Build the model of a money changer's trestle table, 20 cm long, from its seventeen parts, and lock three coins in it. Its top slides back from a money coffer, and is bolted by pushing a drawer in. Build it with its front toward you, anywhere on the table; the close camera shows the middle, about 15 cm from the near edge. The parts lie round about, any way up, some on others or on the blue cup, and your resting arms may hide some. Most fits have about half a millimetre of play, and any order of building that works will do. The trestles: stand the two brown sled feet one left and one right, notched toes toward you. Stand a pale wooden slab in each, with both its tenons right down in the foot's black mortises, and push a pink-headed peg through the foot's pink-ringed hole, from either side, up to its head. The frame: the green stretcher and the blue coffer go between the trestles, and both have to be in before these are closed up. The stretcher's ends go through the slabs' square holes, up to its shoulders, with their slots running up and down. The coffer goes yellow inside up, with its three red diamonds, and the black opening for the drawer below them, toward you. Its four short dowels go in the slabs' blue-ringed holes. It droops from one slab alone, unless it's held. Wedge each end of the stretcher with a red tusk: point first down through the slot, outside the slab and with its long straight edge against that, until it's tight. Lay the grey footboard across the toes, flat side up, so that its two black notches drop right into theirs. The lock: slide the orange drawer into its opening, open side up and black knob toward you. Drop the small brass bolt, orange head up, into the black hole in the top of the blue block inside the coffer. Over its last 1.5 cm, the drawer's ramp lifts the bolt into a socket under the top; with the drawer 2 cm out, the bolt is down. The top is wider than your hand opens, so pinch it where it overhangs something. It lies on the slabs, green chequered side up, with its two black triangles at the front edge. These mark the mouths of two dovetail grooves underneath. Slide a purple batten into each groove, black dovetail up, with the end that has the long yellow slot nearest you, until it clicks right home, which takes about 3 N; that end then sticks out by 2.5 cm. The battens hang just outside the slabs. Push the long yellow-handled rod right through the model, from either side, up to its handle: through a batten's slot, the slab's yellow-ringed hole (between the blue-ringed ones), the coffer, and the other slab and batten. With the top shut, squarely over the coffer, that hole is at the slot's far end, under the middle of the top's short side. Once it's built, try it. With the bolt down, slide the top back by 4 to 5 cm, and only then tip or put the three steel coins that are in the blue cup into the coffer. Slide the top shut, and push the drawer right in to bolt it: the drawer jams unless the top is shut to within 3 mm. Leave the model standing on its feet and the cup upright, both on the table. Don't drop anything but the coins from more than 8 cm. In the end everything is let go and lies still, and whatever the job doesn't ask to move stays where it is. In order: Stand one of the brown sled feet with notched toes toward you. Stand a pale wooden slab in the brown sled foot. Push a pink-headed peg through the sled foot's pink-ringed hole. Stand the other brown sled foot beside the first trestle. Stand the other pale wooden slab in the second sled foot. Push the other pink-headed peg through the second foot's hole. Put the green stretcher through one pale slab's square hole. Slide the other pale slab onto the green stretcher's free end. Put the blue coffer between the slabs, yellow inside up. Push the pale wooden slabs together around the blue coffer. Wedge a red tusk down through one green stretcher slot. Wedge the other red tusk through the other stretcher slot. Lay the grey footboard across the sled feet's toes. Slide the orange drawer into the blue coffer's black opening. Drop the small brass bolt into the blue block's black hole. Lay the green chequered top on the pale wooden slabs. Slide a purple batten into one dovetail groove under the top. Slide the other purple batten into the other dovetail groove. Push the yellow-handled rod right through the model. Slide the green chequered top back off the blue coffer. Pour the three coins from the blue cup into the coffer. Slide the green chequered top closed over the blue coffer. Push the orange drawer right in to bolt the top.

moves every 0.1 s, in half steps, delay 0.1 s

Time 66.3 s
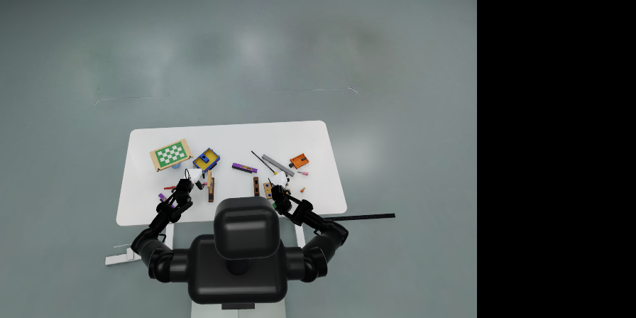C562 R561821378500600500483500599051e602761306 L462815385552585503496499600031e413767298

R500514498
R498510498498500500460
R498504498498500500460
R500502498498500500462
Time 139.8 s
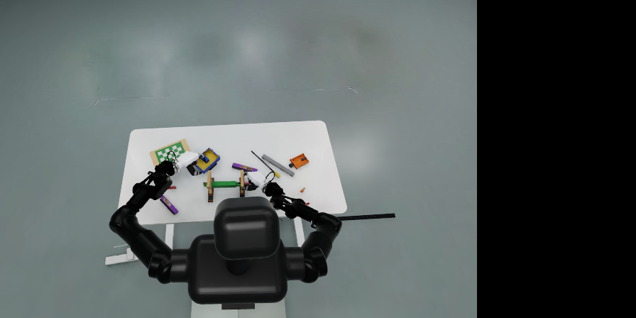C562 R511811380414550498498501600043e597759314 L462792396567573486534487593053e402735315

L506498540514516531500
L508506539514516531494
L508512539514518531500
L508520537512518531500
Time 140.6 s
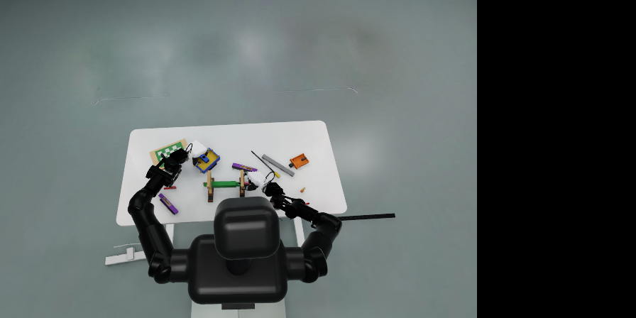C562 R511811380414550498498501600043e597759314 L460802411522597492560493580044e417733328

L513518517507508514500
L505524518507508516500
L503524516505508514500
L507518512505508512500
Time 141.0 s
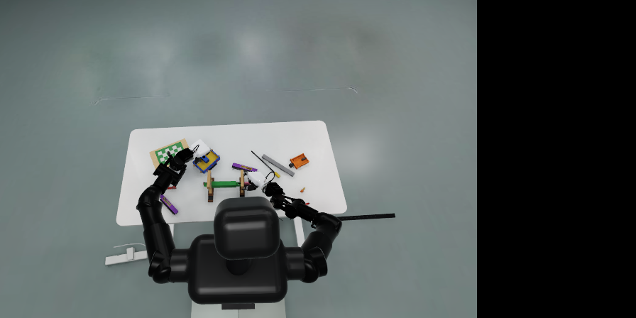C562 R511811380414550498498501600043e597759314 L461806415512599495565496576044e423734331

L505512508503506508500
L505510508504504506500
L502510508504504506500
L504510506502504506500
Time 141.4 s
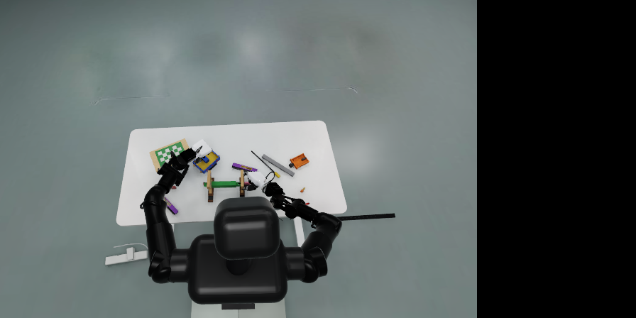C562 R511811380414550498498501600043e597759314 L461808417506600498567498574044e428735332

L502510506502504506500
L504510506502504506500
L504510506502504506500
L504506504
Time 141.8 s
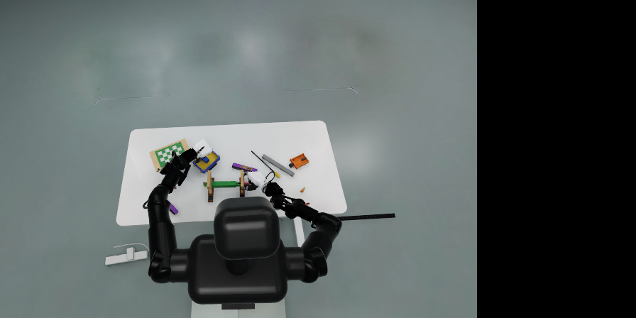C562 R511811380414550498498501600043e597759314 L461811418502600498569500572044e430737333

L504502502
hold
hold
hold
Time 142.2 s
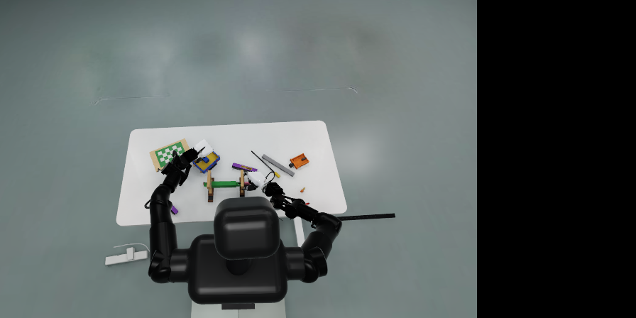C562 R511811380414550498498501600043e597759314 L461811418501600499569500572044e432737333

hold
L500512500
L500520500
L500524496500500502500
L502516496
L500512498
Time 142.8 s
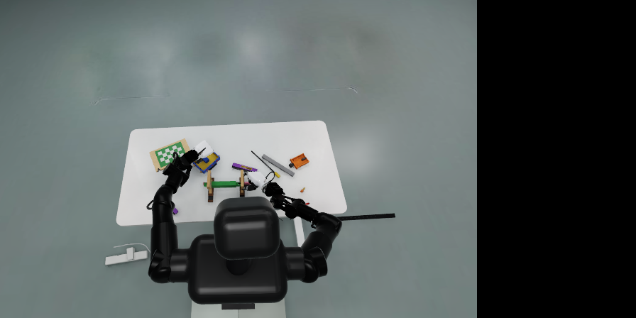C562 R511811380414550498498501600043e597759314 L462814418501600499570500572044e434739333

L498512498
L500516498
L500516498
L502516496
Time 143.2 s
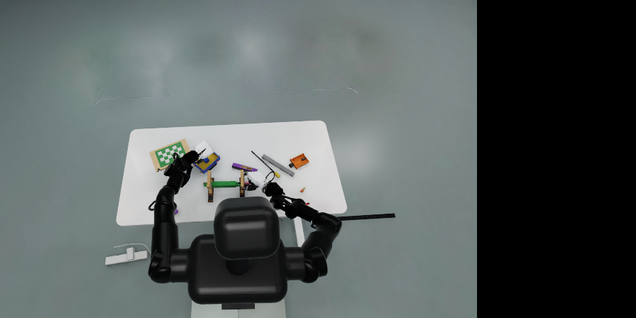C562 R511811380414550498498501600043e597759314 L461816419501600499569500572044e436741333

L502514496
L500508498500500500460
L500504498500500500460
L500504498500500500483
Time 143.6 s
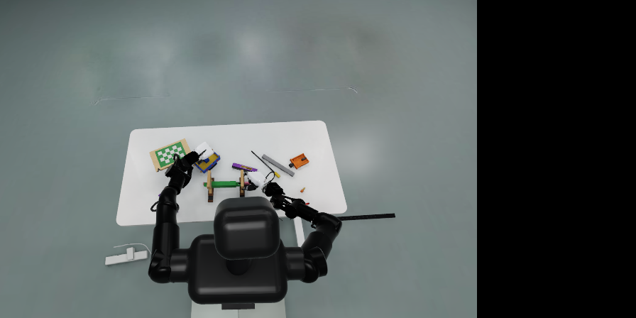C562 R511811380414550498498501600043e597759314 L462817418501600500570500572022e438742333

L498502498500498500483
L496502498498498500483
L496502498
hold
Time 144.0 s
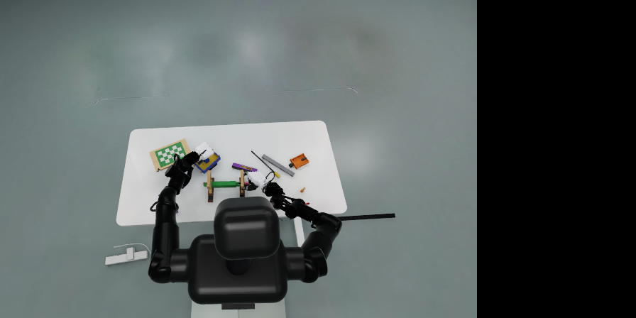C562 R511811380414550498498501600043e597759314 L462817418501600499569500572022e437741333

hold
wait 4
L500488500
L502472500502502500490
L524444505506512498490
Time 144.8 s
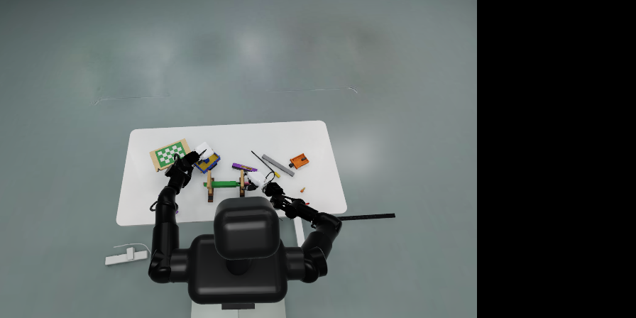C562 R511811380414550498498501600043e597759314 L462815417501600498569501572022e436739333

L537424510510520499490
L558412508514528499490
L568410500516534499490
L575410487516538499490
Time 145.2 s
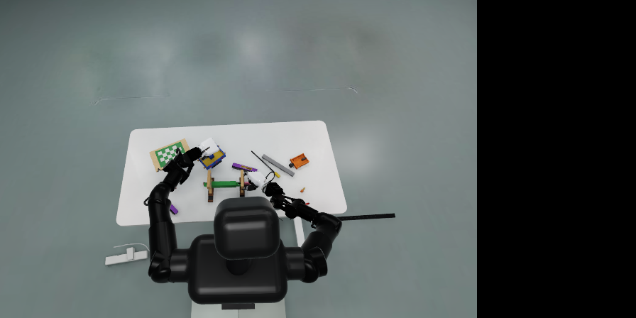C562 R511811380414550498498501600043e597759314 L473801418502600505582495558022e430732334

L572416476514538499490
L558434466508534498490
L547450461506530500490
L536462464506526502490
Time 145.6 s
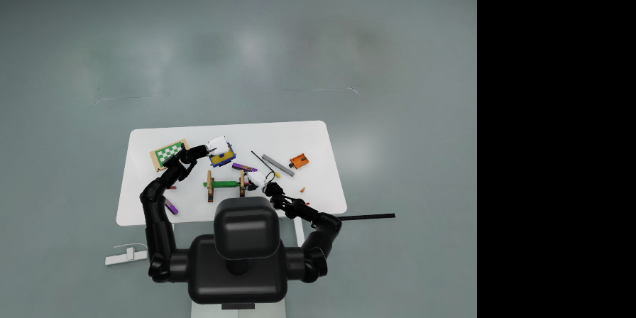C562 R511811380414550498498501600043e597759314 L486788410505599510593492536022e427724334

L531472454502526502490
L528480444498528502490
L523484445498526504490
L511494445498522504490
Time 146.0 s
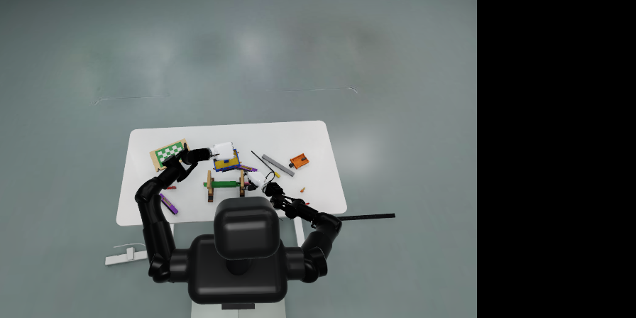C562 R511811380414550498498501600043e597759314 L491785400504600508598494518022e424721333

L504502442496518504490
L499506448494516504490
L498504460496514504490e494478496
L499502478498508502490e500478498
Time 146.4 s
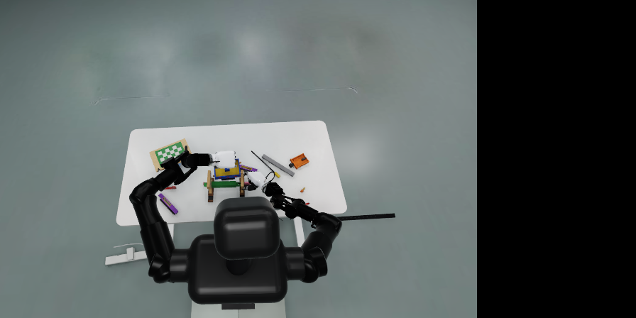C562 R511811380414550498498501600043e597759314 L491787388501600502600498507022e421718331

L501492486500506500490
L499496484498506500490
L497502480498506502490
L499502484
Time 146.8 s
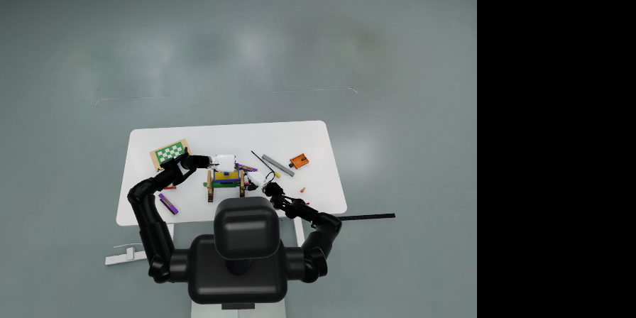C562 R511811380414550498498501600043e597759314 L491787385501600501600499503022e421716331

L497500488500504500490
L495500492498502500490e502484500
L497502490498502502490e504482500
L504494492
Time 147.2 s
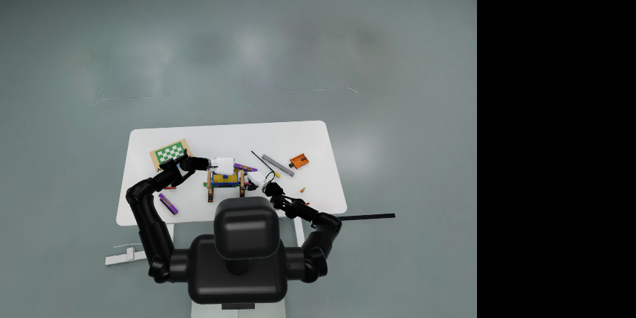C562 R511811380414550498498501600043e597759314 L490789382499600499600501502022e420715331

L504496492500504500490
L498498496
hold
hold
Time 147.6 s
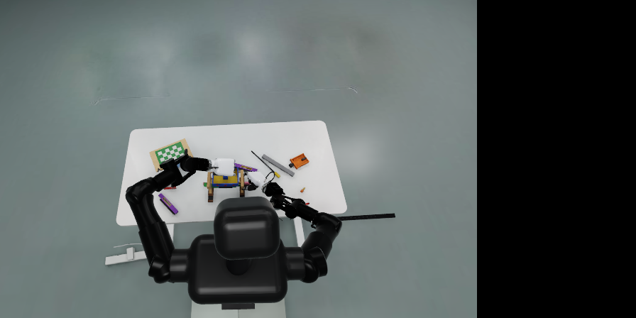C562 R511811380414550498498501600043e597759314 L490788381499600498600501501022e420714331

hold
hold
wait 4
L500504500500502498490
L498508498
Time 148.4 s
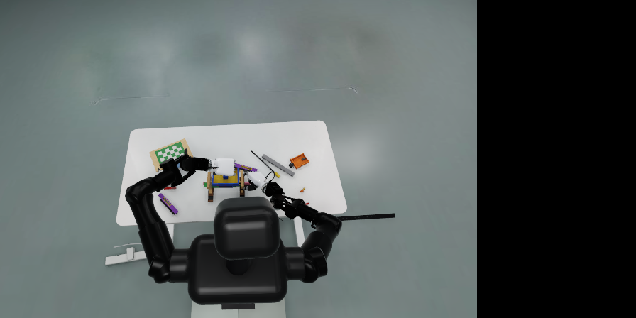C562 R511811380414550498498501600043e597759314 L491788381500600499600500500022e420714331

L496516498
L498520498498500498490
L500522500
L498522500e510500505
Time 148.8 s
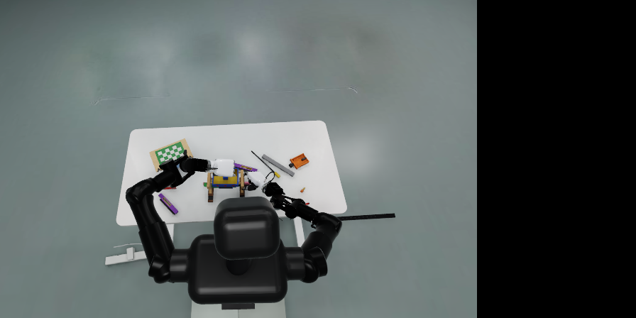C562 R511811380414550498498501600043e597759314 L490791381501600499600499500022e420715331

L500516498e510494505
L504504502
L504506502
L500512502
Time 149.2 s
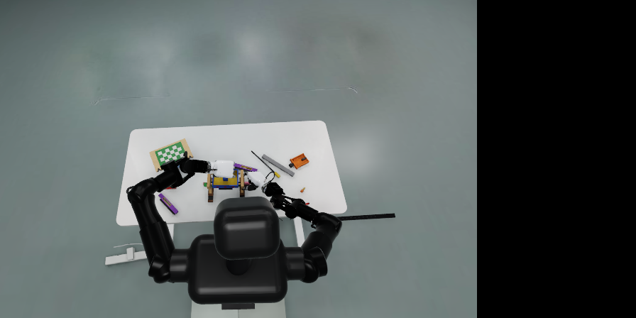C562 R511811380414550498498501600043e597759314 L490793381501600498600499499022e421715331

L500512500
L500512500
L500512500
L500508500e508494502
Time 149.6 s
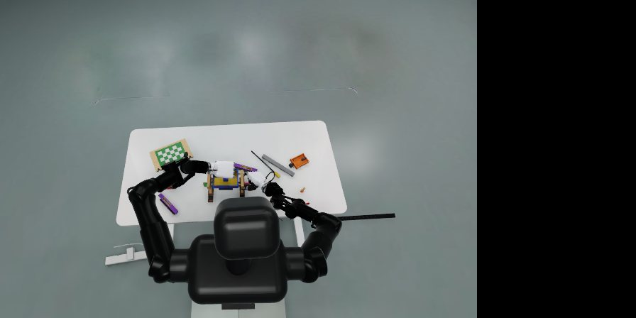C562 R511811380414550498498501600043e597759314 L490795381501600498600499499022e422716332

L500504500e506492502
L504496504
L504498502
hold
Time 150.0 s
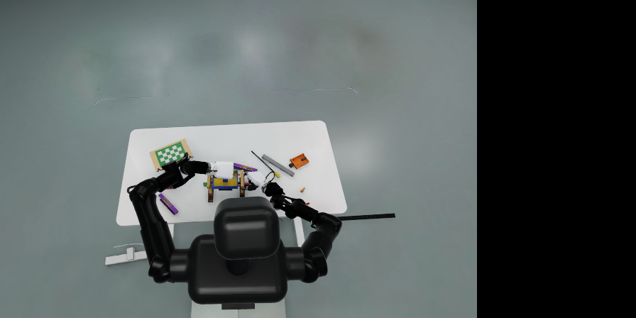C562 R511811380414550498498501600043e597759314 L490796381501600498600499500022e423716332

hold
hold
hold
L500500500500502498490
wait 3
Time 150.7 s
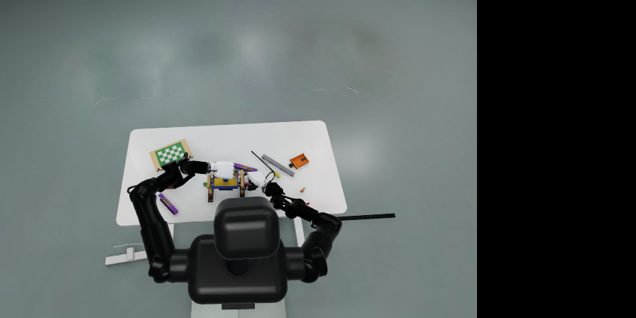C562 R511811380414550498498501600043e597759314 L490796381502600498600498499022e423716332

hold
L498500500
L498498500
L496498500
hold
L498502500
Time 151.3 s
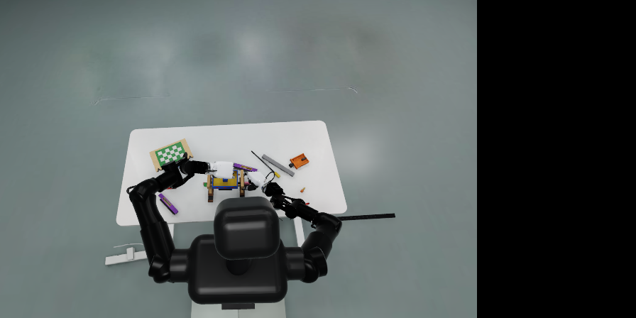C562 R511811380414550498498501600043e597759314 L489796381502600498600498499022e422716332

L498504500
L496504500e506490502
L496504500e508488502
L502496502
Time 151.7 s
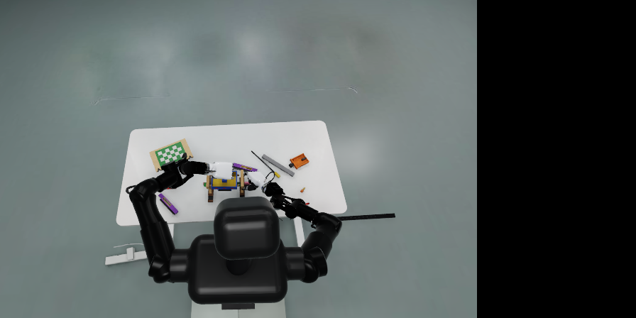C562 R511811380414550498498501600043e597759314 L489797381502600498600498499022e423715332

L500494502
L498496500
L496496500
L496498500
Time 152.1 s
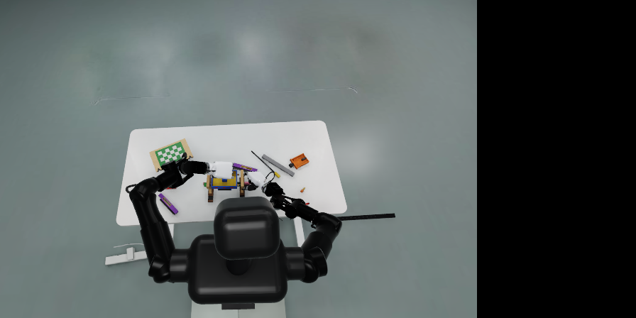C562 R511811380414550498498501600043e597759314 L489796381502600498600498499022e423714332

hold
L496502500
L496504500
L496504500
L494504500e506492502
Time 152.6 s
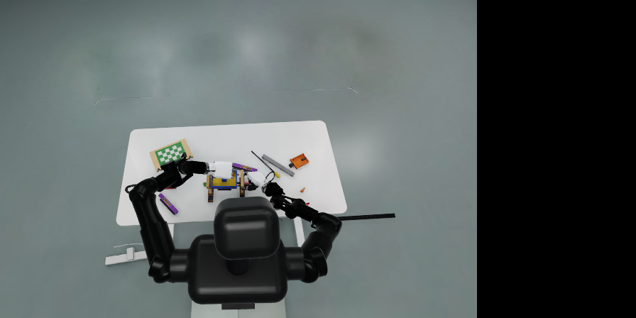C562 R511811380414550498498501600043e597759314 L488796381502600498600498498022e423714332

L494502500e506490500
L498496502
L500494502
hold
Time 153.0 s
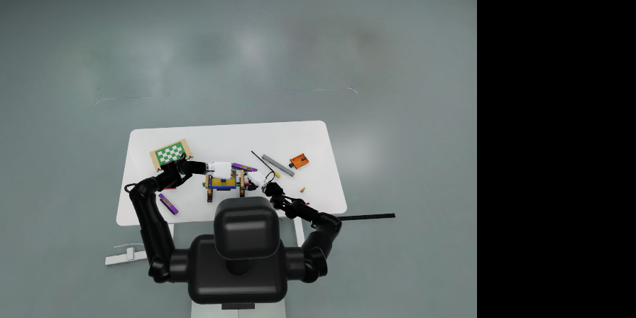C562 R511811380414550498498501600043e597759314 L487796381502600498600498499022e423713332

L496498500
L496500500
hold
hold
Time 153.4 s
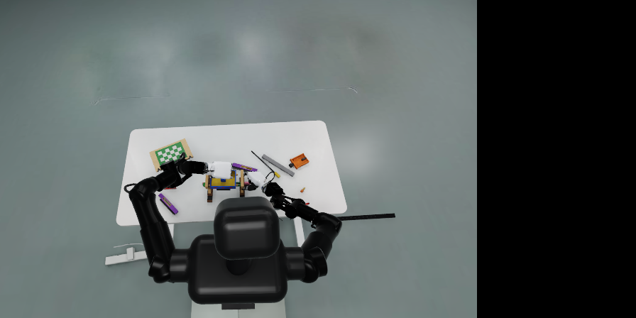C562 R511811380414550498498501600043e597759314 L487796381502600498600498499022e423713332

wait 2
R494500498
R488500497
R488500497
R488500495500502502490
R486500495
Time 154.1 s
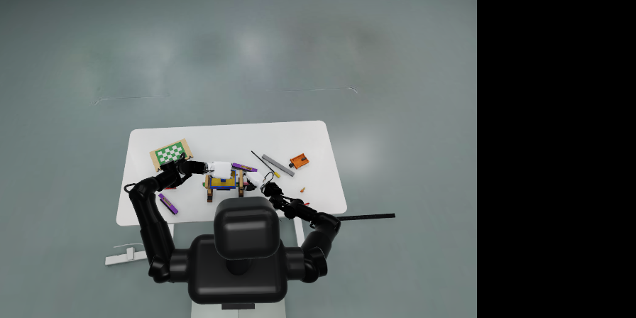C562 R510811380413550499500501600043e596759314 L487796381502600498600498499022e423713332

R486502493
R492502496
hold
hold
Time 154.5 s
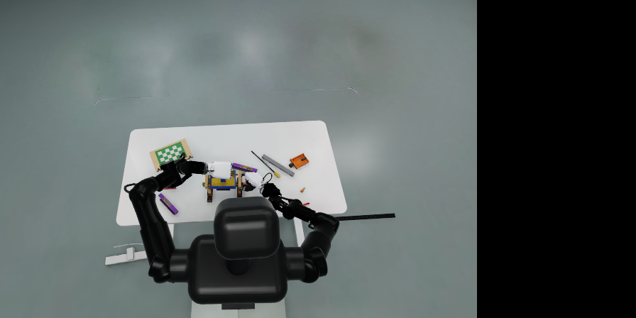C562 R508811379413549499500501600043e595760314 L487796381502600498600498499022e423713332

hold
R502502500
R504502500498502498490
hold
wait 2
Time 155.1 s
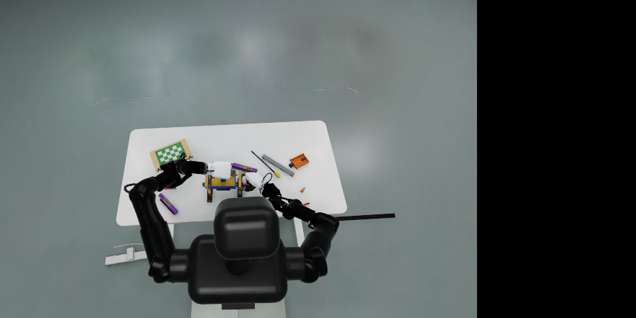C562 R509811379414550500501502600043e595760314 L487796381502600498600498499022e423713332

hold
R498500500
R496500500500498500490
R494500500
R496500502
R496500502
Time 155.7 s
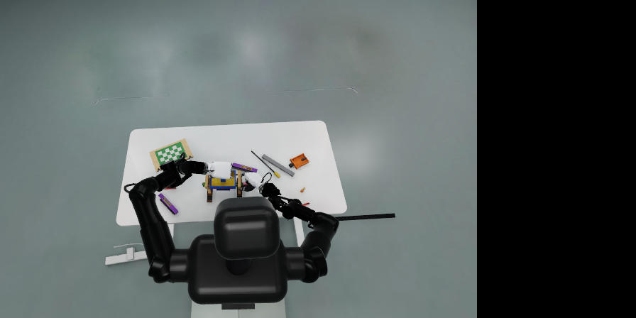C562 R508811379414550499500502600043e594760315 L487796381502600498600498499022e423713332

L500502500
R496500500
hold
R496500500
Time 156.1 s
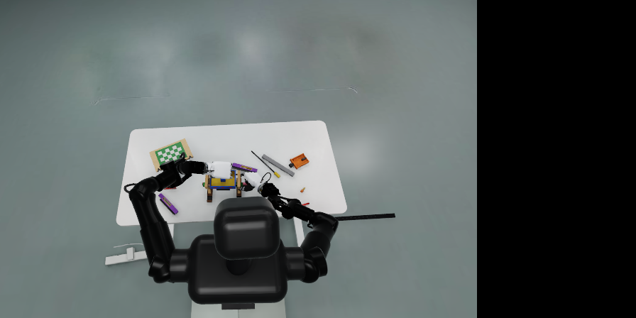C562 R507811379414550499500502600043e594760315 L487796381502600498600498499022e423713332

hold
R496500500 L500500498
R496500500 L500498498
R494500500 L500500500
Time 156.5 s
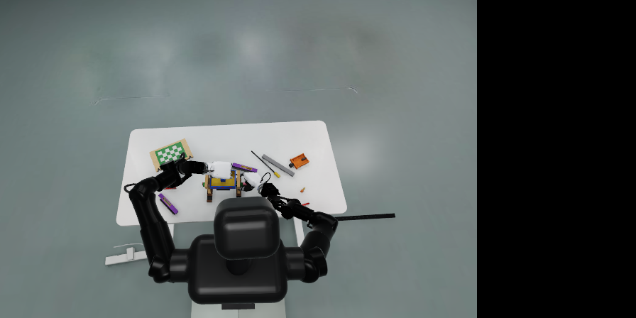C562 R507811379414550499500502600043e594760315 L487796381502600498600498499022e423713332

R494500502
R494500502
R494500500 L502502498
R494500498
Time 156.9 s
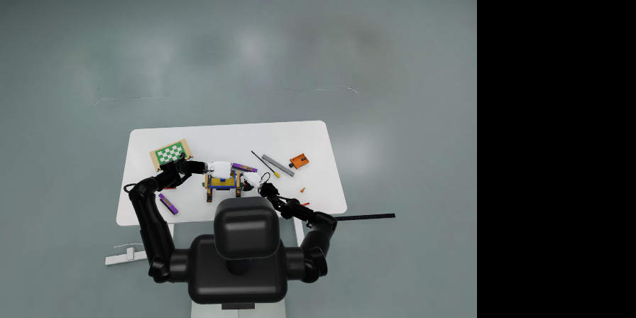C562 R506811380414550499500502600043e593760315 L487796381502600498600498499022e423713332

R494500498
R492500498
R492500498
R492500498
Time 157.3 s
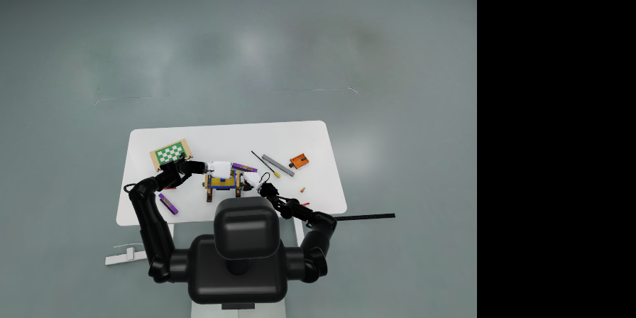C562 R506811380414551500501502600043e593761315 L487796381502600499600498499022e423713332

R492500498
R492500496 L502500496
R492500496 L502500496
R494500496
R494500496
R494500496
R494500496
R494500496
R494500496
R496500498
hold
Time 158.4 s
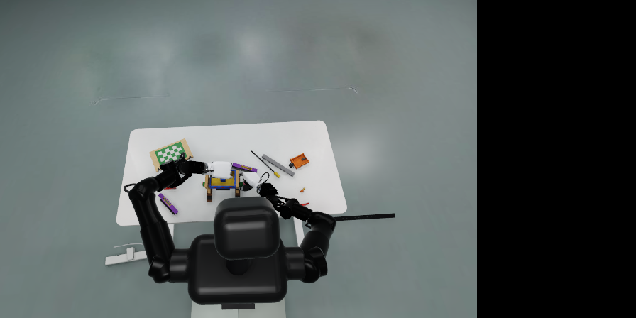C562 R505811380414551499500502600043e592761316 L487796381502600498600498499022e423713332

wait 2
R498500498
R498500500 L498500500
R496500500
hold
L498500500
R498500500 L498502500
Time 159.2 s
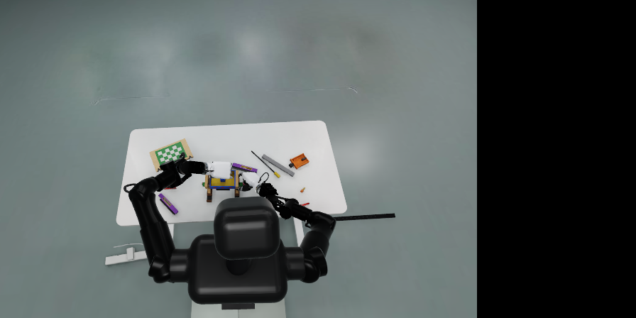C562 R505811380414550499500502600043e592761316 L486796381502600498600498499022e423713332

R496500500 L496502502
L496502502
R496500500 L496500502
L496500502
R496500502
L498500502
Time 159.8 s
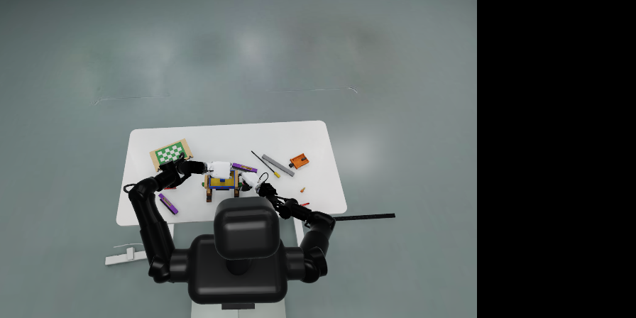C562 R504811380414550499500502600043e591761316 L486796381502600498600498499022e423713332

L498500500
R498500500 L498500500
L498500500
R498500500 L498502500
R498500500 L496502502
R496500502 L496500502
L496500502
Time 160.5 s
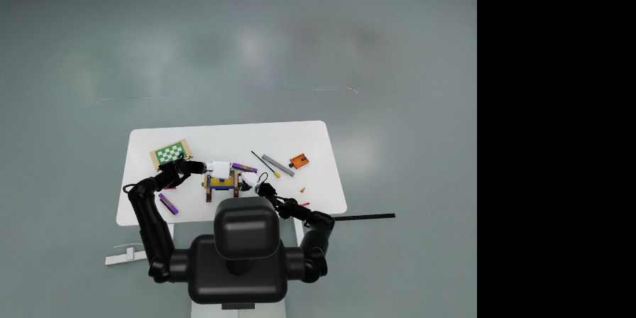C562 R504811380414550499500502600043e591761316 L485796381502600498600498499022e422713332

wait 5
R502500500 L500500500
R506500500 L502500500
R504500500 L504500500
R504500500 L504502502500502500490
hold
hold
